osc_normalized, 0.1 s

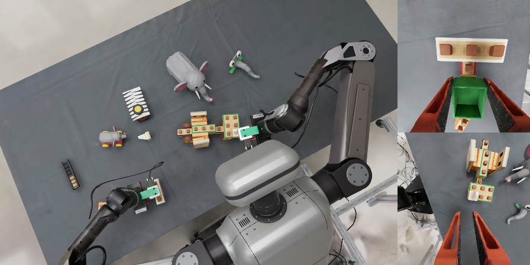R 246 -129 229, 16 29 -94, 96 -28 7, 21. L 259 328 75, -2 -18 -98, -98 18 -1, 52. Camera 151 139 1281, 18 -10 -98, -49 -87 0

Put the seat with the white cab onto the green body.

[0.000, 0.000, 0.000, 0.000, 0.000, 0.000, 0.58, 0.004, -0.011, 0.031, -0.005, -0.006, -0.011, 0.20]
